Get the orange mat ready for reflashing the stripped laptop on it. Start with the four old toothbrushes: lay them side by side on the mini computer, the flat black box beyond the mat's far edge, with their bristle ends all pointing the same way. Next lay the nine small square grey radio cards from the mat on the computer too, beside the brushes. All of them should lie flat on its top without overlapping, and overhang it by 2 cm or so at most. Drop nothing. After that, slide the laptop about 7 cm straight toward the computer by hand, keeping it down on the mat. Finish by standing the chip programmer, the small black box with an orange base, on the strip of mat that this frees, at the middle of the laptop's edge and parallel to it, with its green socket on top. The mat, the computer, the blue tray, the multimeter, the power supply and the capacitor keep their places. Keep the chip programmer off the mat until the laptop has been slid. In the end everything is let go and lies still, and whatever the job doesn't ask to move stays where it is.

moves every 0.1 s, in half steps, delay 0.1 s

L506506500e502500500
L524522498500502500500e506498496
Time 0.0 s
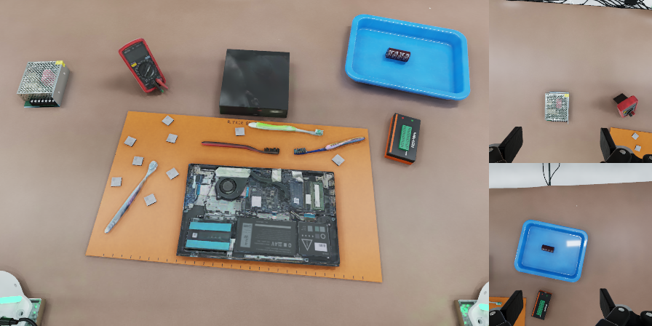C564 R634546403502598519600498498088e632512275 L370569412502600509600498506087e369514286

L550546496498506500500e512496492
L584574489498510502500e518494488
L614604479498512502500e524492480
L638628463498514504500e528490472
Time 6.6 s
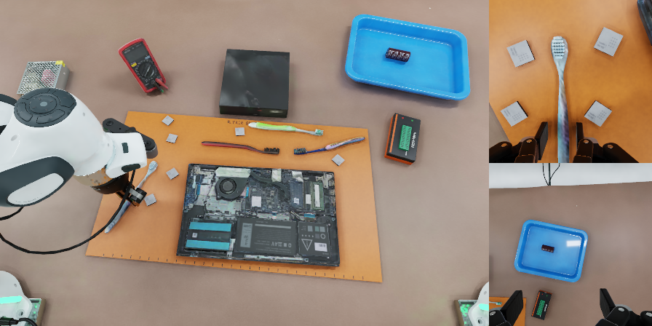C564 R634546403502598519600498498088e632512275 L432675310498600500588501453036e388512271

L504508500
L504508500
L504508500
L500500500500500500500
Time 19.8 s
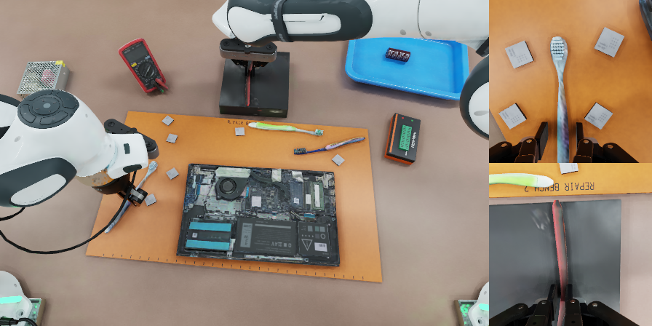C564 R502666396500600500400500508013e584569312 L432676310498600500588502453036e389512271

hold
R502502504502500500514 L500498500500500500464
R502502504502500500508 L500496500500500500464
R500500504502500500508 L500496500500500500466
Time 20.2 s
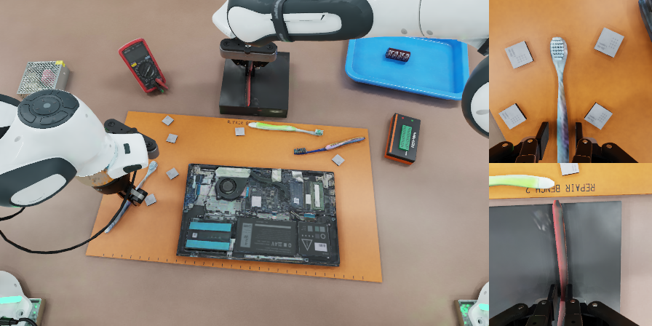C564 R503666396500600500400500508020e584568311 L433676311498600500588502452017e389512271

R498496504 L494498498500498500483
R498482504 L496496498500500500488
R498470504 L496496498500500500488
R498462502 L496490498500500500488
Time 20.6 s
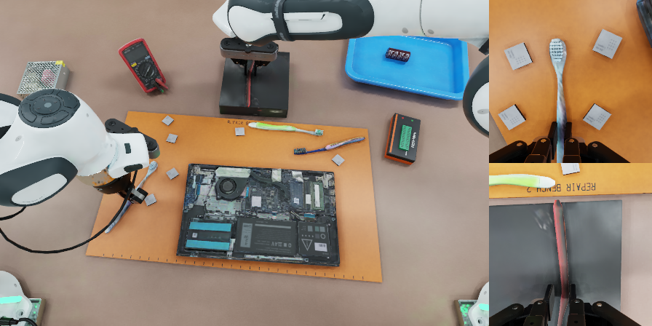C564 R502665397500600501400500508021e584567311 L432676311498600500588502453012e389512271

R502456498 L496484498
R518466482498510500500 L496456498
R534476468498520500500 L498426500
R568490439496538500516 L514400518502496498490
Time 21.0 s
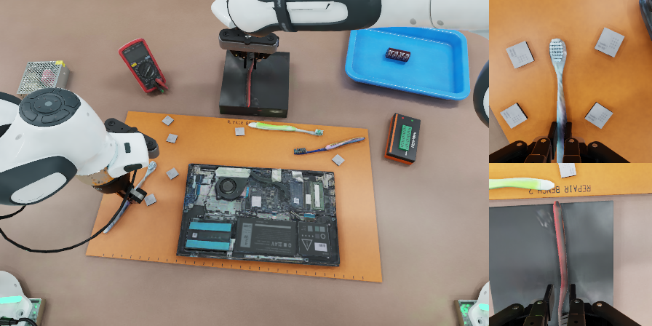C564 R503659397500600502401500511021e585563310 L432675311497600499588503453012e388512270

R595496417496552502516 L532380536502494494490
R619496395496564502516 L559396570504492494490
R633494379494570504500 L577422595504488494490
R639488371496572504500 L595456615502484496490
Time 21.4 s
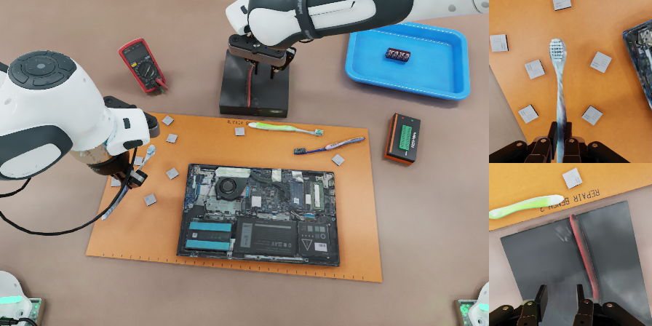C564 R514660388502600502407501536037e590548305 L436662317497600500589502455012e380509265

R637486369496574504500 L605484627500482498490
R633486371498574504500 L613506635498482498490
R625488375498574506500 L617520641498482500490
R619488379500574506500 L619524643496482500490
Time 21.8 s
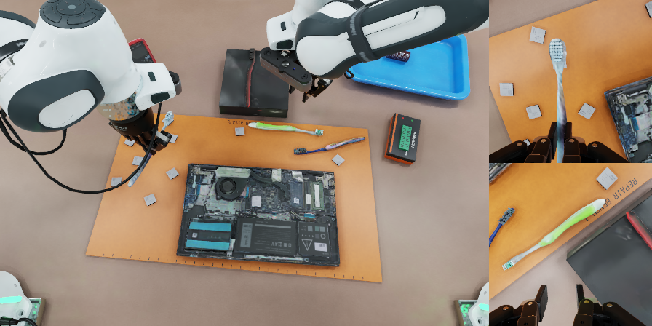C564 R538660369503600500430502572037e601528293 L451655336499600501593501464012e388512271

R613486383500574506500 L619522645496480500490
R599504395500568506500 L619518647498480498490
R587522405502562506500 L617514647498480498490
R556540436502544506500 L617512647498480496490
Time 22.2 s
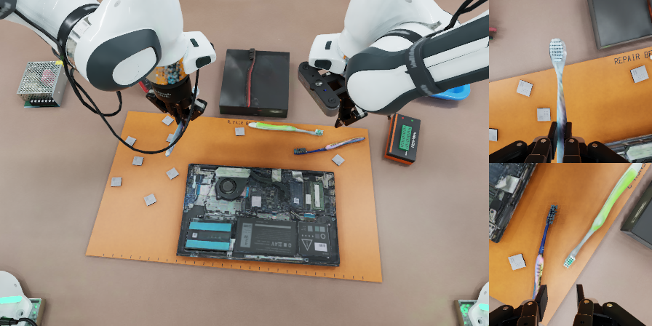C564 R557662352503600499460502592037e608519283 L466657356498600502596502473012e402521282

R528552460502530506500 L619510647496480496490
R498550488502516506500 L621520647496480496490
R482548506502508506500 L623530647496480496490
R472542516502504506500 L617540637496480494490
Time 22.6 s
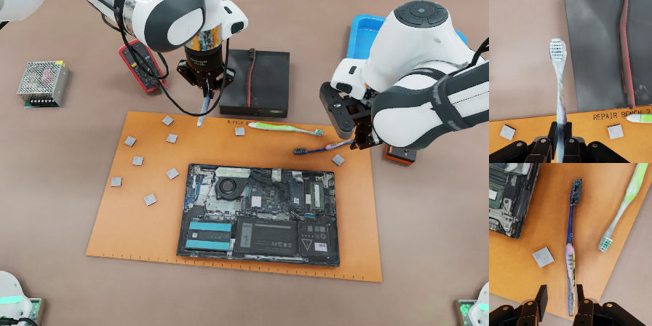C564 R564669345503600499471502596037e610517281 L480657376497600502598503482012e414535293

R470540520500504506500 L611548627496482494490
R470534522 L587546595496488492490
R470526522 L567542569496492492490
R470518524 L544532542496494490490
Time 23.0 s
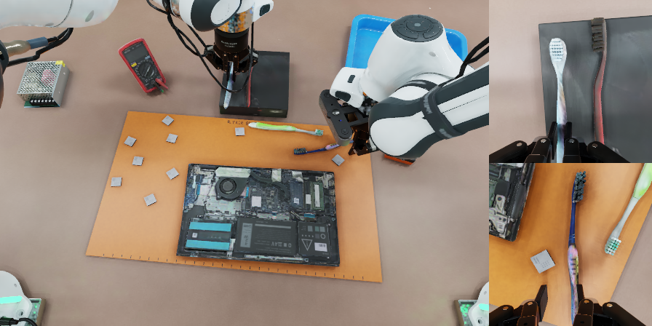C564 R564674344502600499472502596037e608519283 L491663390496600502599504488012e422551302

R468512526 L530520522494496490490
R468510526 L520508512494496490490
R468510526 L516502506494496490490
R468510526 L514500506494496490490
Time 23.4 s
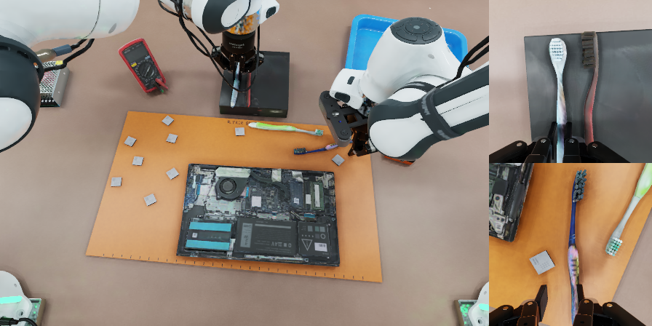C564 R564674344502600499472502596037e608519284 L493666393496600502599504489012e424557304

R468510526 L514502504494496492490
R472510522 L514502504494496492490
R480510518 L514504504494498492490
R488510510 L514504504496498490490
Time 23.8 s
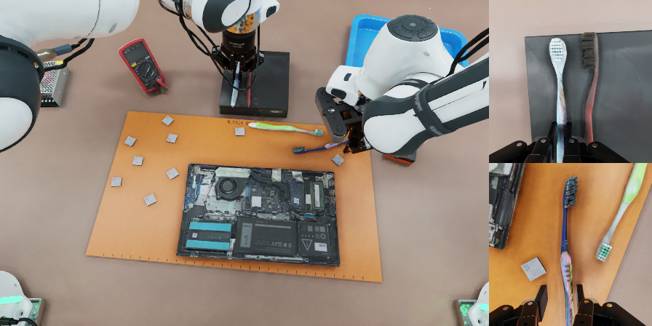C564 R561675346501600499474501597037e606520285 L493665393496600502599504489012e424557304

R496504506 L514504504496498490490
R502496504 L512504506496498492490
R504492500 L508502508498500494490
R504492498 L506502506
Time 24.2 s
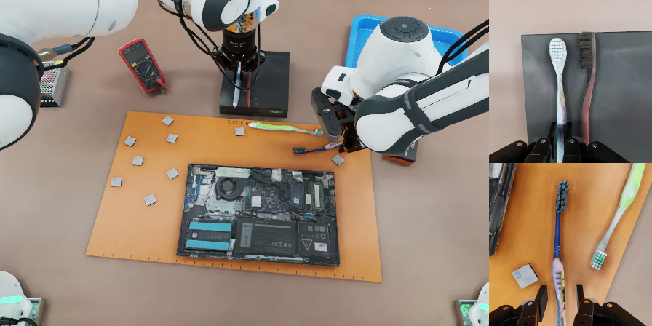C564 R560676348500600499473501596037e605522287 L494666393498600500600502491012e423558305

R504492496 L504502502
R502492496
R502492496
R502492496
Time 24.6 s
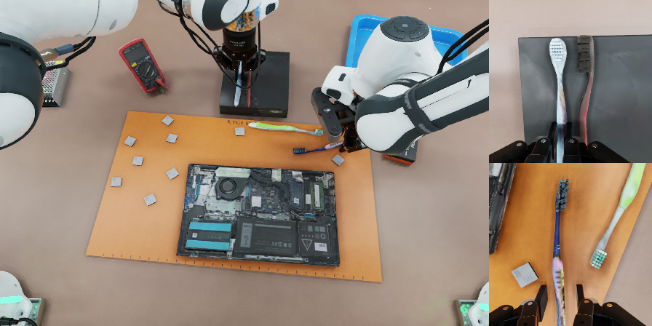C564 R560676348500600499473501596037e605522287 L495666393500600500600500491012e423558306

R502492496
R502492496
R504494494
R504496494
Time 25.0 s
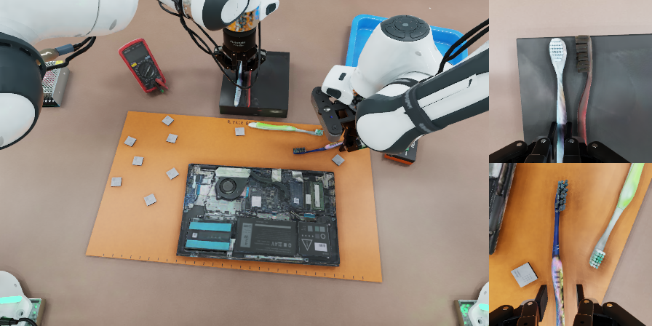C564 R560676348500600499473501596037e605522287 L495666393500600500600500490012e423558306

R506498492
R504500494
R504500496
hold
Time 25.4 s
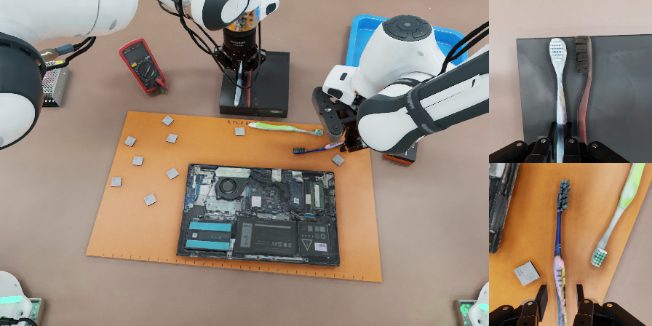C564 R560676347500600499473501596037e605522286 L495666393500600500600500490012e423558306

hold
hold
hold
R500500500500500500464 L498500500500500500514
R500500500500500500464 L498500500500500500507
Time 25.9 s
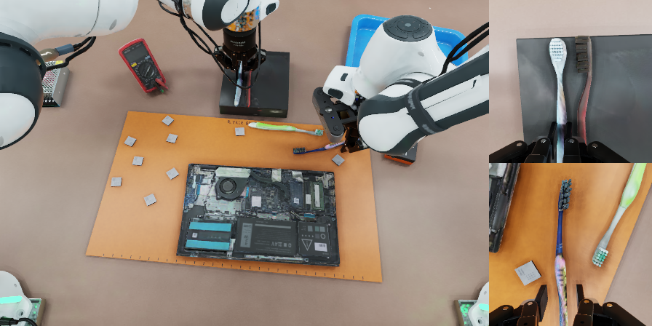C564 R560676347500600499473501596037e605521286 L495666393500600500600500490012e423558306

R500500500500500500464 L498496500500500500507
R500500500500500500479 L498492500
R500500500500500500487 L498474498
R500500500500500500487 L498456498
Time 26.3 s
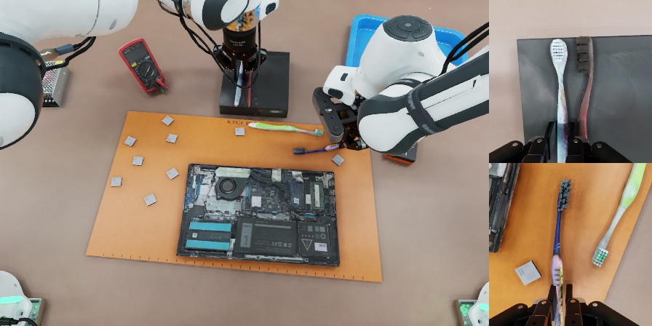C564 R560676347500600499473501596014e605521286 L495666394500600500600500490019e423558306

R500494500500500500487 L498438498
R500488500 L496428494
R498460502 L474438482498508502500
R498432502 L456454474498516504500
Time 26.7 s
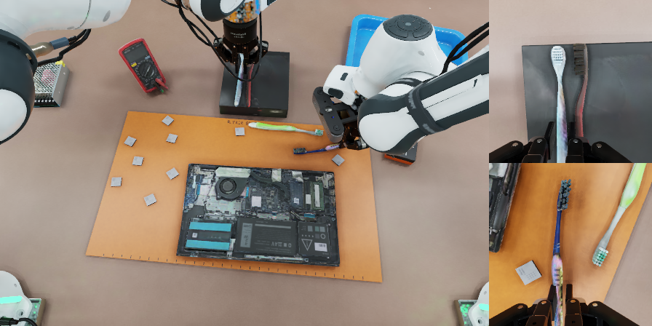C564 R560675347500600499473501596014e606521285 L496659395501600501599499490019e422555305

R484410512502514500490 L416474455496530504521
R470398522502530500490 L384484437498540504521
R442418544502560500490 L359488425498550504520
R416444563502584500490 L343486413498556504506
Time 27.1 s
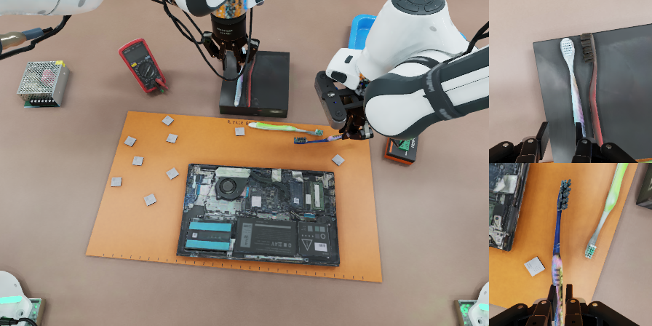C564 R559663348500600499480501598014e609517280 L488657392501600500597499475037e418547302

R397478581500602500490 L335482407500558504500
R385504593500610498490 L339480403500560502500
R379524603498614498490 L343480401500562502500
R377536609498616496490 L349480401500562502500
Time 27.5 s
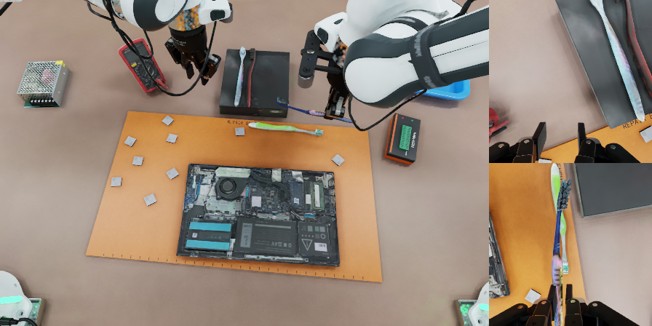C564 R544653357498600500536501593014e605519281 L463657381500600499584499446040e406530295

R377540611498616496490 L363480411502558502500
R377538613500616494490 L377480419502554500500
R377534613500616494490 L412480439504540500500
R377530611502616496490 L442482456504528502500
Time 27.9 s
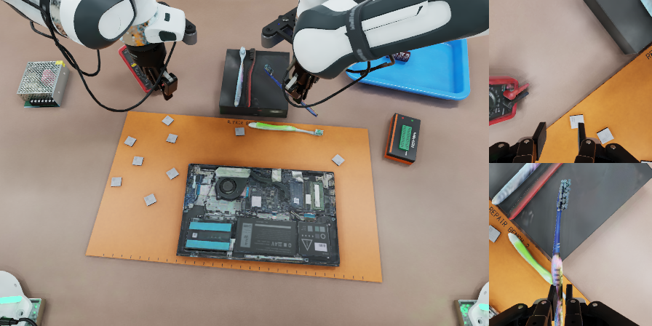C564 R530654368498600498577502563014e595528287 L446657372501600498570498428040e396521289

R385538605502606496490 L472482472504518502500
R397548599502598494490 L490484484504512502500
R425558579502572494490 L498486492504508502500
R446564562502548494490 L498488496504508502500
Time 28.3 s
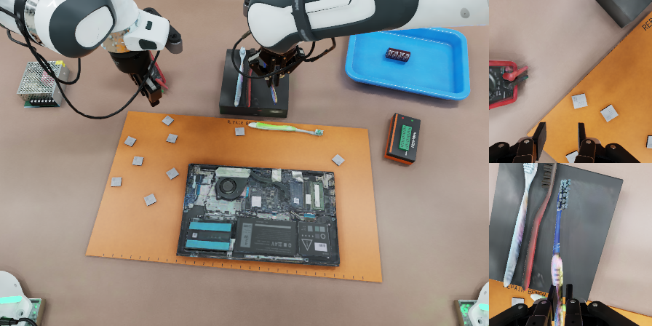C564 R514655379498600498599502516014e584540293 L441656368501600498564498423040e392518286

R468564544504528496490 L496488498504506502500
R484558532504516496490 L496488498504506504500
R492546524504512496490 L496488498
R494540522504508496490 L496488498
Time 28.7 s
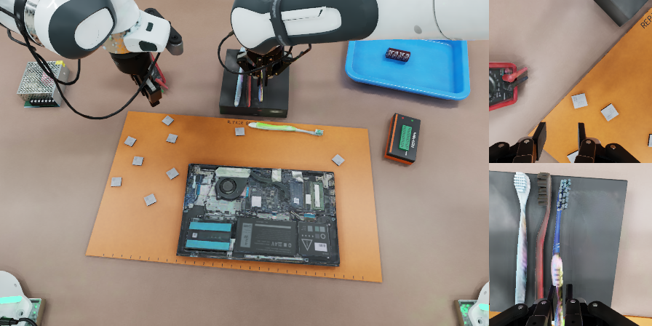C564 R510661383499600498600502503014e579549296 L441656368500600500562500422040e392518286

R494534520504508496490 L498492496
R496534520504508498490 L498496496
R496534520504508498490
R496534520504506498490
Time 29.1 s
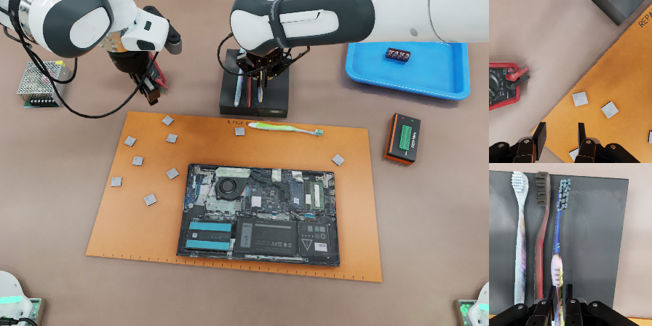C564 R510662383499600498600501502014e579550297 L441654367500600501561501421040e391517285

R496534520504506496490
R496532520504506496490
R496532520504506496490
R496532520504506498490
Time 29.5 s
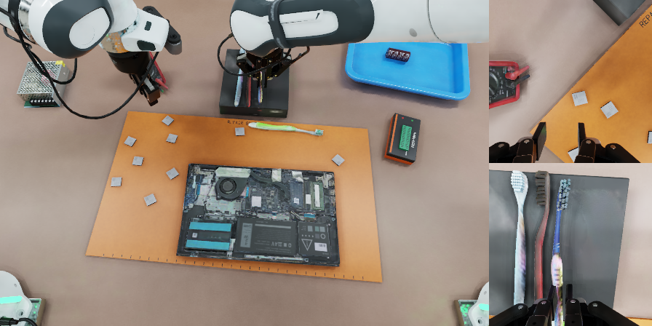C564 R509662383499600498600501502014e579550297 L441654367500600501562501422040e391517285

R498528518504506498490
R498522516
R498512510
R498500506
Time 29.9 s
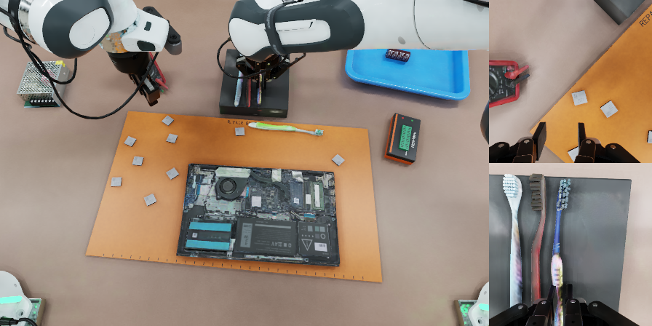C564 R509667386500600499600500499014e578554298 L440654367499600500562501422040e391517285

R500496500 L502502504
R502496498 L502502504
R504496496 L502502504
R504498496 L502502504
R504496496 L502502504
R504496496 L502502504
R504498496 L502502504
R504498496 L502502504
R504498496
R504498496
R504498496
R504498496
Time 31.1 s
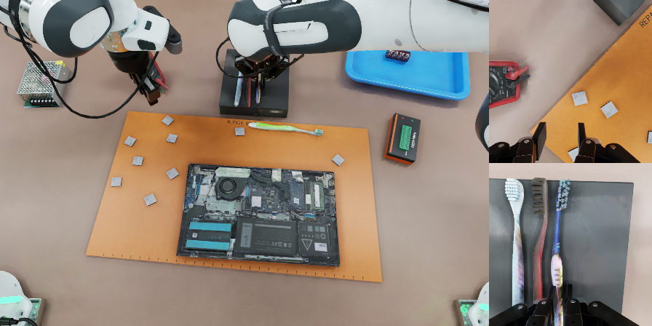C564 R509666386499600500600501499014e577554298 L441654367499600500562501422040e391517285

R504498496
R504498498
R502498498
hold
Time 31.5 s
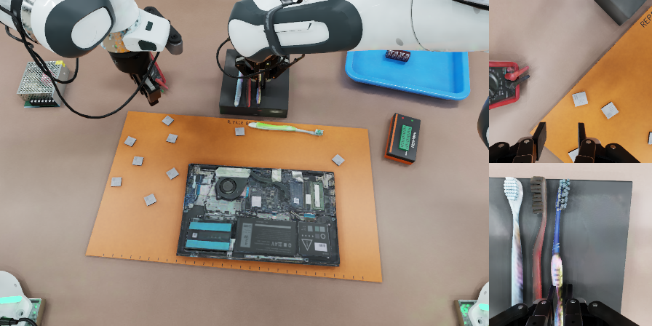C564 R509666386499600500600501499014e577554298 L441655367499600500562501422040e391517285

hold
hold
hold
R500500502500498498514
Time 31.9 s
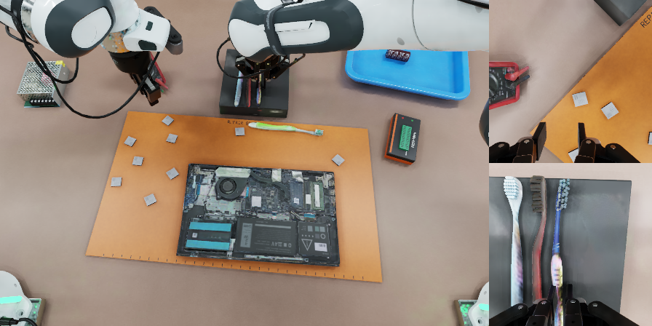C564 R509666385499600500600501499014e578554298 L441655368499600500562501422040e391517285

R500500502500500498507
R500498502500500500507
R500494502
R500482502
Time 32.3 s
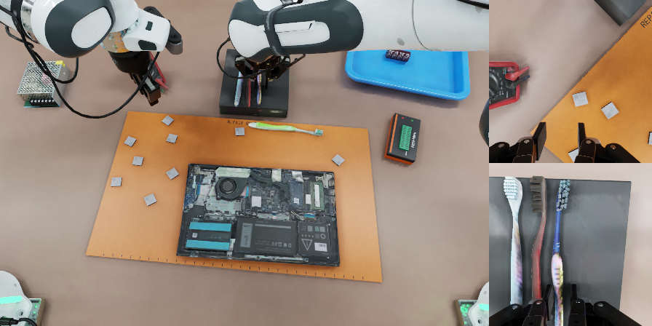C564 R509666386500600500600500499020e578553298 L441655368499600500562501422040e391517285

R500470502
R500462500
R502456498498498498500
R508466486498486498500
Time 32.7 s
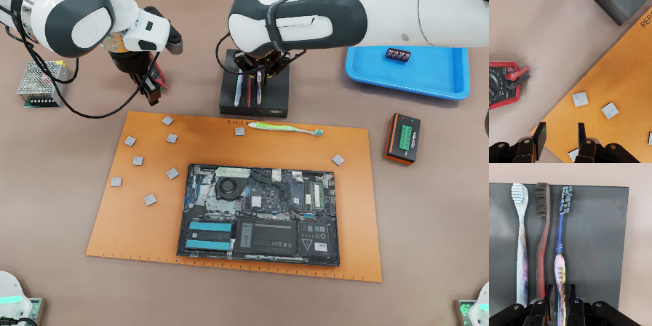C564 R509662386499600501600501499020e578552297 L441655368499600500562501422040e391517285

R512476478498472498500
R522488460498444498510
R530496442496420498510
R533498428496402500509
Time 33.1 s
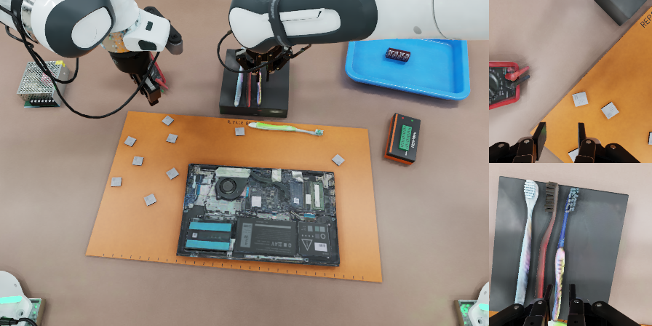C564 R510659384501600501599499515025e580548296 L441655368499600500562501422040e391517285

R533498420496394502500
R535496418496392502500
R537494418496390504500
R539506420496390504500
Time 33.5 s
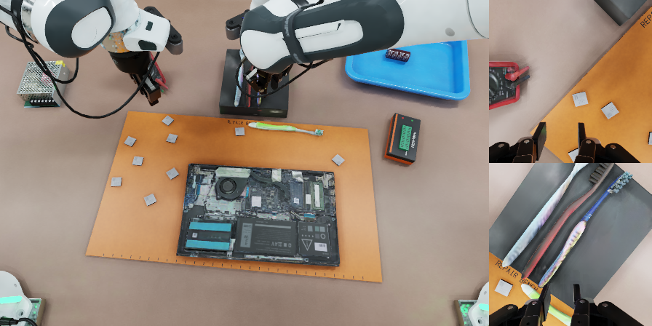C564 R514659374502600501578498562030e583540292 L441655368499600500562501422040e391517285

R541518424496390504500
R539530430496398504500
R536538438498408504500
R524538456498432504500
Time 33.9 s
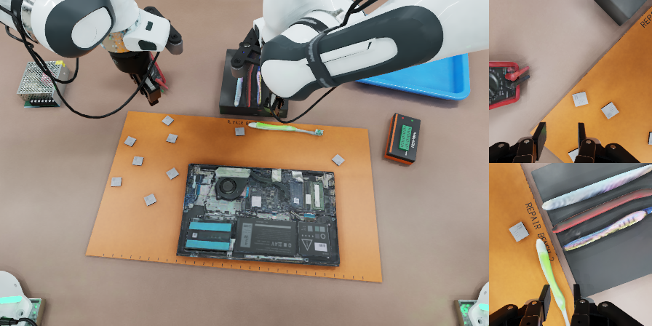C564 R520663363502600500535499594030e588534289 L441655368499600500562501422040e391517285

R516534474498454504500
R508524490498474502500
R502516500498486504500
R496512506500492504500
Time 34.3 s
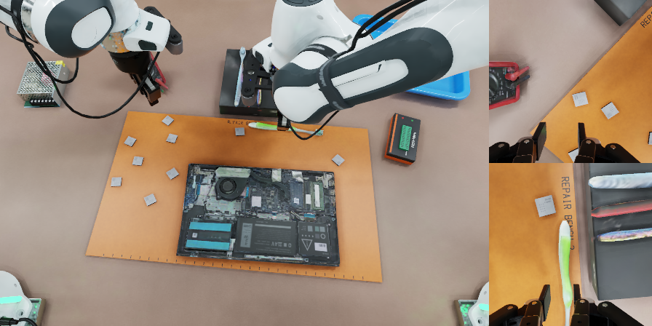C564 R523669357502600500513500599030e590532289 L441655368499600500562501422040e391517285

R494510508500494504500
R494510508498494504500
R494510508
R494508510
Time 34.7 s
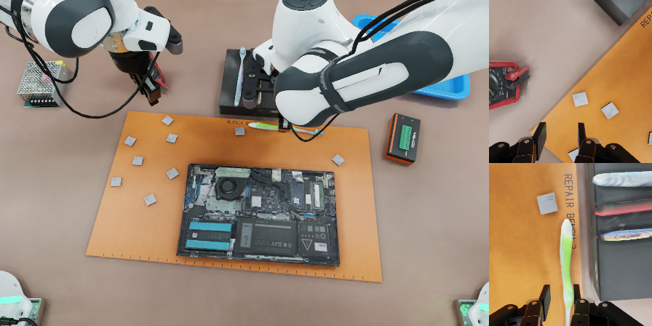C564 R523669357502600501511499599030e590532289 L441655368499600500562501422040e391517285

R492508510
R492508510
R492508510
R492508510
